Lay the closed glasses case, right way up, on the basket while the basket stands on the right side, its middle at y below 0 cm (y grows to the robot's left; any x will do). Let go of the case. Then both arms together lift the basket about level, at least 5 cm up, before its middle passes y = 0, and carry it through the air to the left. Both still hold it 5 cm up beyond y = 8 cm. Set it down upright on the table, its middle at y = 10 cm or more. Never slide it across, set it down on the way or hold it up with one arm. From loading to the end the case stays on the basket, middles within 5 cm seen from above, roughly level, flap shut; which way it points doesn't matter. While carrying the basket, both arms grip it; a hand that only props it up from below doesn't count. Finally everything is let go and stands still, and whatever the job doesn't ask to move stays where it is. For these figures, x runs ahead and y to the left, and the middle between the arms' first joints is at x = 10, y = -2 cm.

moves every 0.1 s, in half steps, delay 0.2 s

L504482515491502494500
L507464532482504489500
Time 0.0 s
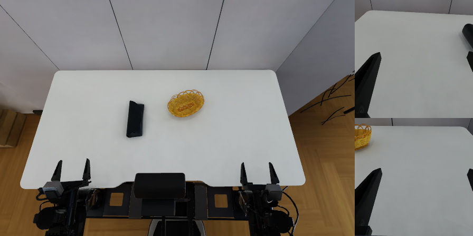C566 R576665277502501600600499498098 L408666280494502600600495506097

L507450570470506487500
L508446597466506488500
L515464616465508494500
L523478623470508497500
L555500609476506501500
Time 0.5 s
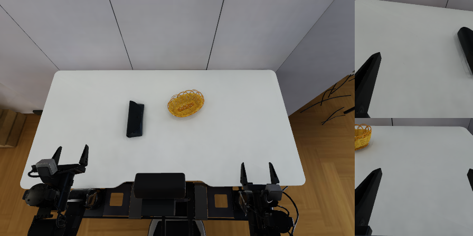C566 R576665277502501600600499498098 L409657294498520598599488505097

L581508594481504504500
L620518572484514505500
L625524559485512506500
L628534546487512510500
L626540540490510510500
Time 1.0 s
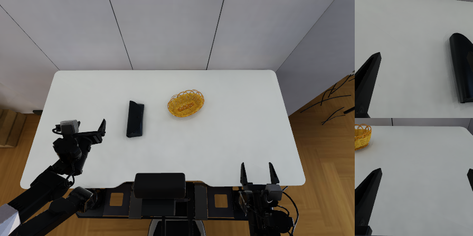C566 R576665277502501600600499498098 L424657317498537593599490506097

L613544530493508510500
L598544524494508509500
L575534516496506505500
L554526512498504504500
L529512505
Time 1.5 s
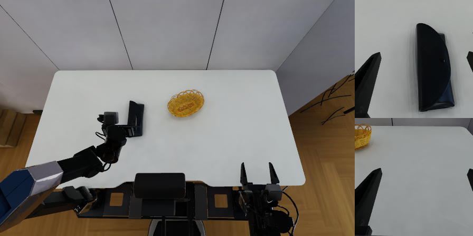C566 R576665277502501600600499498098 L449667325500544590600499501097

L512502503
L504494502
L503494500
L503494500
L503496500
L503496500
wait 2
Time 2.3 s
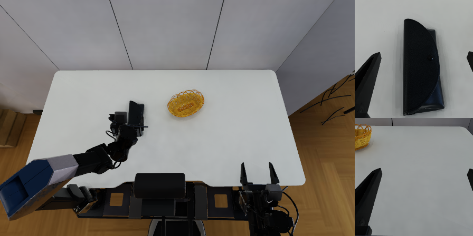C566 R576665277502501600600499498098 L454670326500545589600501500097

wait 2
L500516503494500502500
L501534504489498506500
L500564507482498509500
L500588510477498512500
L496586508483498510500
L495576504490498507500
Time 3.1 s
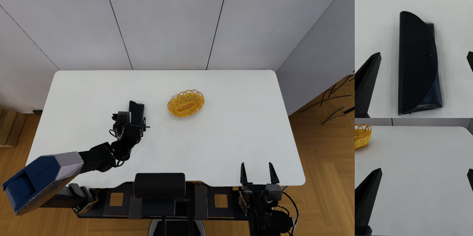C566 R576665277502501600600499498098 L455676327499550586600502500097

L493562500494498505500
L492554499
L494538499497500502490
L493532498498500501490
L494522499498500501491
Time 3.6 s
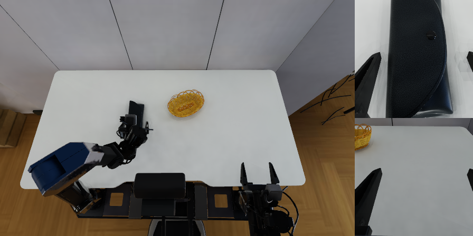C566 R576665277502501600600499498098 L456690328497555584600506500095

L493520498
L494512499497500502460
L494510499497498502460
L494508499498498501460
L494510499497500502460
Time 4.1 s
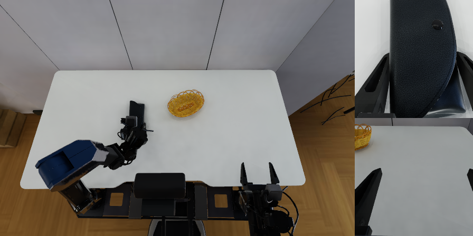C566 R576665277502501600600499498098 L456693328497555584600506500068

L496510498497500502460
L494510499497500502460
L496492501
L497474500
L496436498
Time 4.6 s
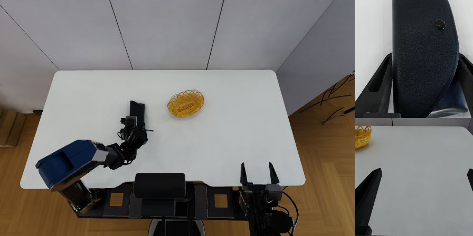C566 R576665277502501600600499498098 L456693328497555584600505500066

L497402500
L505396506507500492490
L505414506507500492490
L501456502
L501480502
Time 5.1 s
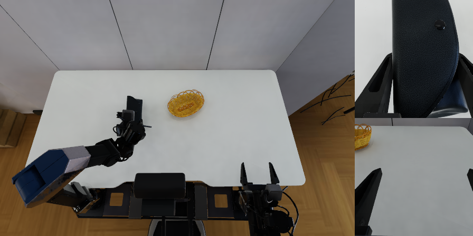C566 R576665277502501600600499498098 L455679327496557582600508500066

L500492503
L501494502
L501492502
L501492502
L501494502
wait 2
